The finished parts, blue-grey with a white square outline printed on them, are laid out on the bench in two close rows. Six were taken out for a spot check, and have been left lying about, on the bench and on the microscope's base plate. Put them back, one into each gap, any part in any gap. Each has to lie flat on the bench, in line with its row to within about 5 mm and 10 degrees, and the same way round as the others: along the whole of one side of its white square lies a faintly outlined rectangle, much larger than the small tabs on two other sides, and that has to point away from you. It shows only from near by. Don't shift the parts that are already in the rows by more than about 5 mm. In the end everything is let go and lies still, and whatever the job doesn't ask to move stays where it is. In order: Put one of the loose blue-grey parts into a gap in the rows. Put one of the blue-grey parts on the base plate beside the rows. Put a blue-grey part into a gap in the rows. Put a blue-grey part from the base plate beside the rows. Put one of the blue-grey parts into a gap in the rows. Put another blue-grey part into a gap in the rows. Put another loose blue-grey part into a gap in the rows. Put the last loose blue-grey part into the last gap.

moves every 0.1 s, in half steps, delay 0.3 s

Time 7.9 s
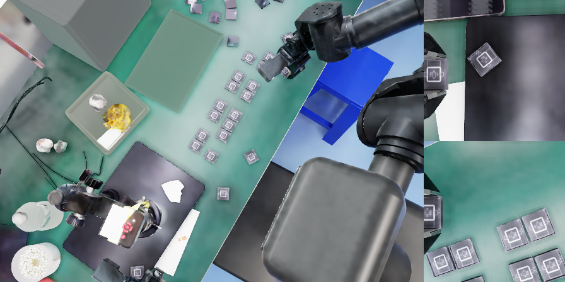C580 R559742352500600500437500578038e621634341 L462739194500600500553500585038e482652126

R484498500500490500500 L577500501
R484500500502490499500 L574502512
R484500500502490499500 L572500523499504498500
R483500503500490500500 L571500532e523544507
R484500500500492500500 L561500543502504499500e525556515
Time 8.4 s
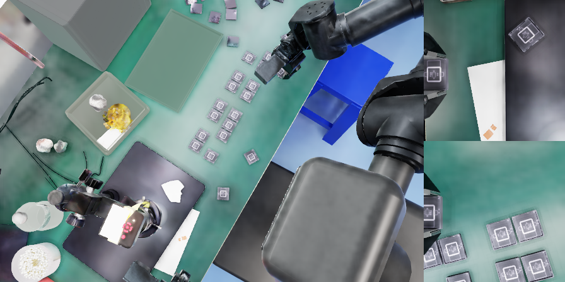C580 R555742351500600500432500573038e617632344 L479739193499600500555501584038e486648121

R485502502500492500500 L555500553
R482500501500490500500 L551500558502502499500
R485500502502490499500 L547500563502504499500
R485502502502490499500 L540498567
R487504501499490498500 L536498565e501550548
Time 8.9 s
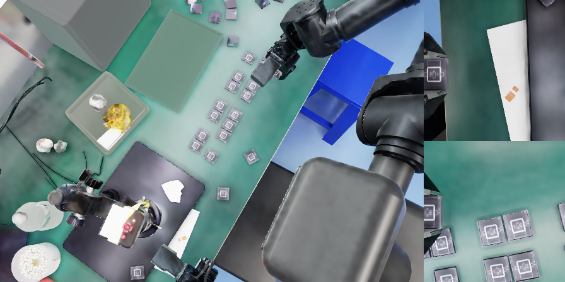C580 R551743351500600500426500568038e609628348 L495739202500600498557502582038e491660125

R488504500499490498500 L534500566502502499500e492544553
R487506501502490499500 L531500568503506501500
R488506500502490499500 L531500568
R489508497500490500500 L527500565e429500577
R487510498500492500500 L525498566499504503500e424494587
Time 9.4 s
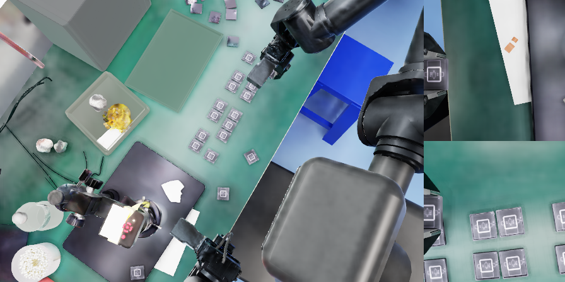C580 R547743351500600500421500562038e600623352 L505739218500600499559500581038e492673137

R488510500499492498500 L523498566499506503500
R487508498499490498500 L523498566501506502500
R487510498500492500500 L522500568
R487510498500492500500 L524500567501504502500e466494595
R492508498499494498500 L524504567499506503500e478496592
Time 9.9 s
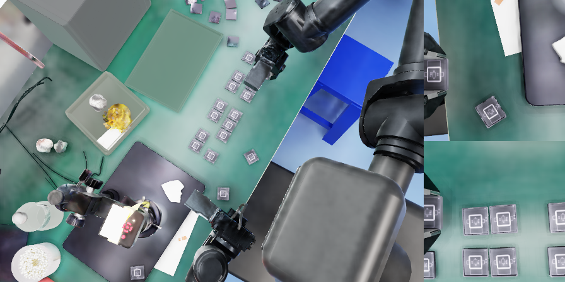C580 R543745351500600500416500555038e592622354 L514739236501600500560500580038e479676159

R492506498 L520508565499506503500
R493506500 L519510556
R495506499 L516518542
R496506498 L514524531500502500500e488486551
R496504498 L512524523e482478548
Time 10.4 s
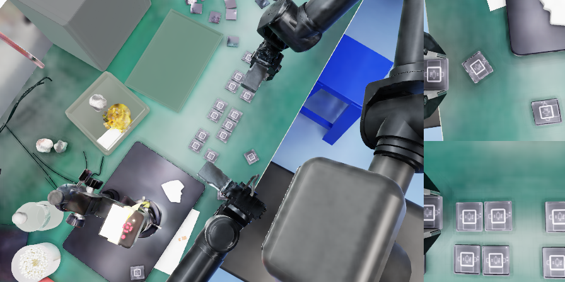C580 R541747351500600500414500552038e588621354 L520740251500600500563500578038e475677178

R497502499 L500518519
R497502499 L500516516
L503510510
R496502498 L504508507500502500500e485480525
R496504498 L504510507e482476529
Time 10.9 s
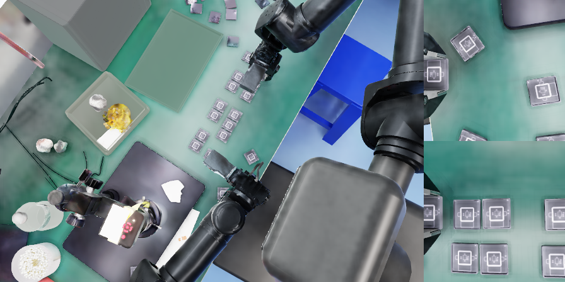C580 R540748351500600500414500552038e586622355 L523745258500600500563500577038e474675188

R497504499 L495510508
R497504499 L498510508
R497502499 L501510509500502500500
R497502499 L502508508e493486520
L502504503e491486517
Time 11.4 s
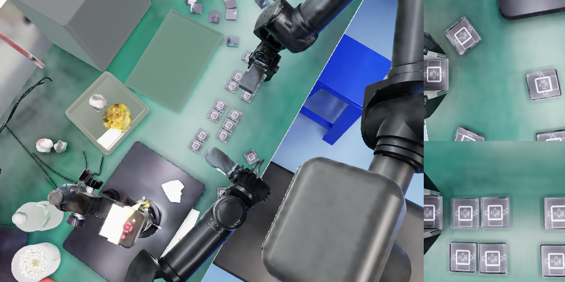C580 R540748351500600500414500552038e585622355 L523748260500600500564500577038e473673193

L497500502
hold
hold
hold
R497506499 L501504502
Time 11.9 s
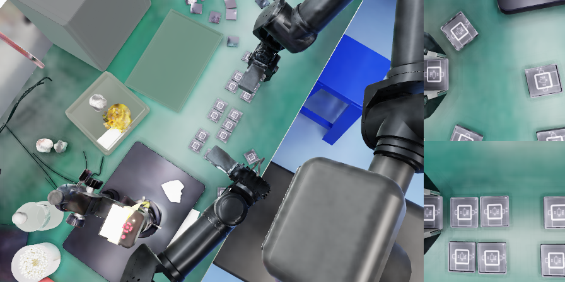C580 R539749351500600500414500551038e584622355 L524749261500600500565500576038e472671196

R497512499 L502508503
R499512498 L499508503
R502512499 L500510500
R502514499 L502514499e497492511
R502510499 L502512499e497490514
R502508499 L496506500
R500506500 L497506499
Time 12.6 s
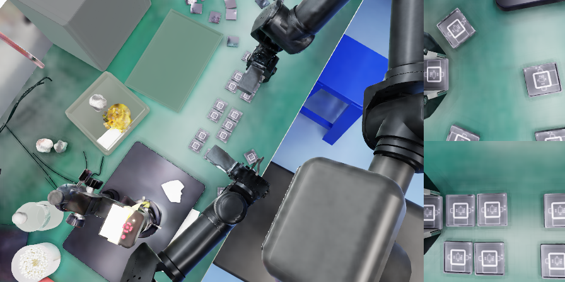C580 R539751351500600500414500552038e582623355 L524751262501600500565499576038e473671196

R502504499 L500506500
hold
hold
hold
hold
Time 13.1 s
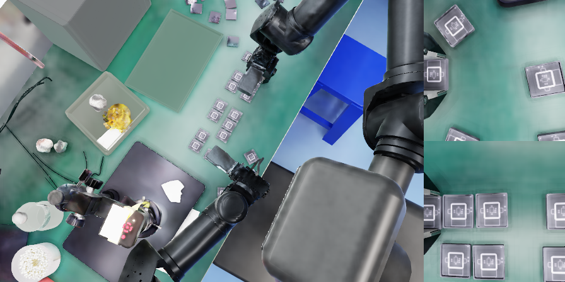C580 R539753351500600500414500551038e581624355 L524752262500600500565500576038e472671198

R500500500500498500514 L500500500500500500515
R500500500500498500514 L500500500500500500515
R500500500500500500511 L500500500500500500511
hold
hold
hold
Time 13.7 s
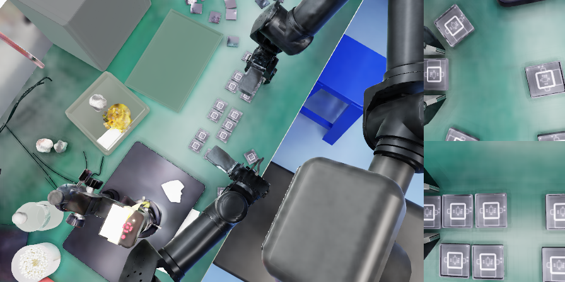C580 R539753351500600500414500551051e581624355 L524752262500600500565500576051e472671198

hold
R500486500 L500486500
R500472500 L500472500
R494460490501510502500 L493460488500490500500
R488456477501522502500 L486454476500478500500
R482458457499524503500 L483458459502472499500
R474462448499520503500 L481460448502470499500e474482445
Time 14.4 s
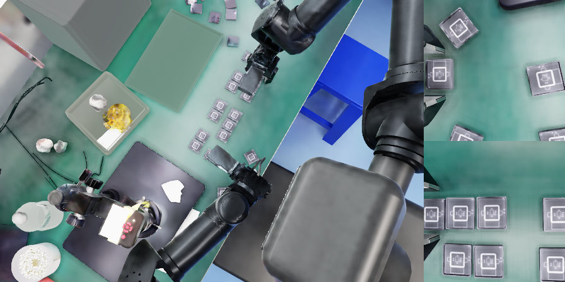C580 R540748350501600500415501553051e583622355 L524748261500600499563501578051e471670196

R479472457501512502500 L485472451499476498500e474476464
R480484454501510502500 L481482448500480500500
R481492441500516500500 L475488438500476500500
R480494440498514501500 L476490435499476498500
R480498440498512501500 L478496436499476498500e487480443
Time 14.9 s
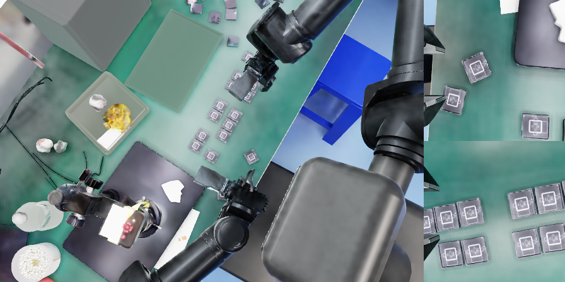C580 R535740339500600501427500568051e582622355 L518740250500600500542500591051e466667184

R482500439499514498500 L475498434500472500500e489476442
R481500441499512498500 L474498436498476501500
R480502442500514500500 L473498439497476499500
R482502439500516500500 L469500440499474498500
R482502443500512500500 L471500440500476500500
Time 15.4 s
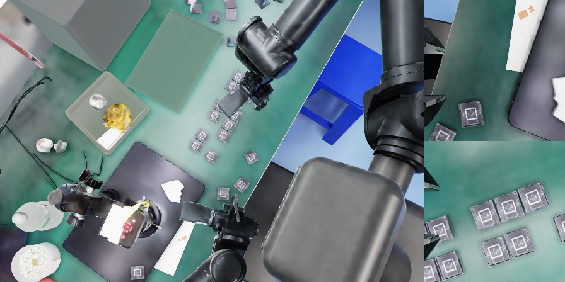C580 R531739325500600500436500577051e573624354 L512739235500600500521500598051e464663169

R481504441500512500500 L468500442500474500500
R481504437500516500500 L464498443499472498500e510466434
R482502443498514501500 L463498445497474499500e509466441
R481502441498514501500 L455498452500488500500
R481502437500516500500 L447498455
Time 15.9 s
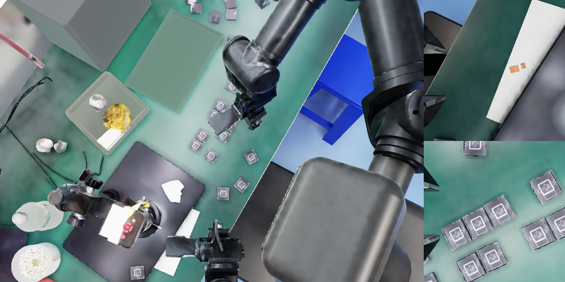C580 R526739308500600501450499587051e561630352 L502739219500600500496500600051e467657150

R481502441499514498500 L443496459
R482502443499514498500 L435496469
R479502438500516500500 L430498469
R483502440498514501500 L429498475
R483502440498514501500 L429496479
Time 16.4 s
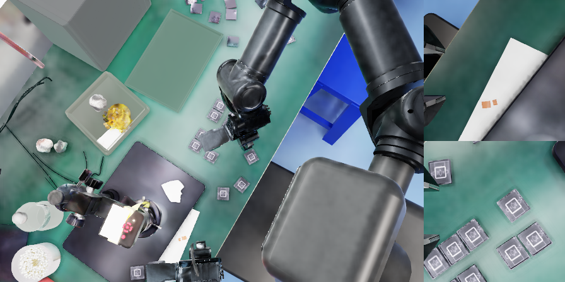C580 R521739294501600500463500593051e552635348 L492739208502600500491500600051e469646136

R484502438500516500500 L426496481
R485502439500514500500 L428496485
R485504439500514500500 L426496486
R482504439500516500500 L425496487
R486504441497514499500 L426496488
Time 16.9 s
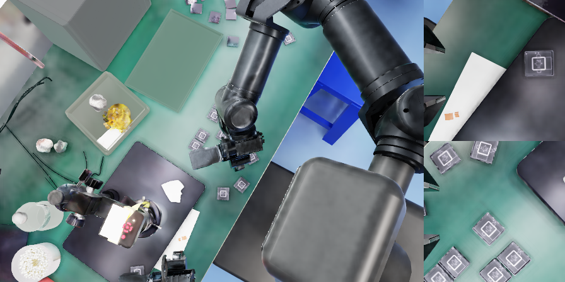C580 R517739279500600500477500597051e543641342 L475739203501600500491500600051e472639130

R487508443497514499500 L428500489e502500499
R485512444500516500500 L430504488e501504502
R487512447500514500500 L437506488
R496508470499506498500 L466502494
R497512479499508498500 L474506499
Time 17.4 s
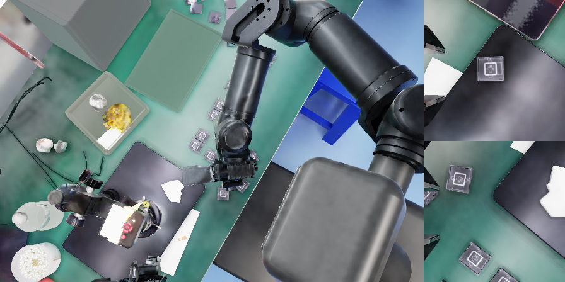C580 R512741265500600501492499600051e537647336 L458739199500600500491500600051e471636129

R492518479500512500500 L474512499
R495520475500510500500 L470512497
R498516480500508500500 L476510498
R497512483500506500500 L481508500
R499508491 L489502502
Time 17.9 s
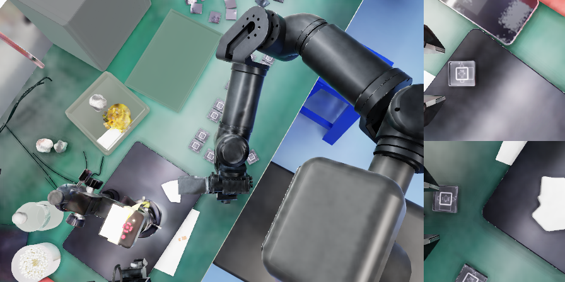C580 R510744258500600500499500600051e534652331 L451742198500600500491500600051e470637130

R498508492500502500500 L492502502
R496510493500504500500 L489504502
R498510492500506500500 L488506500
R498510492 L490506499
R498510492500504500500e493500492 L491506501
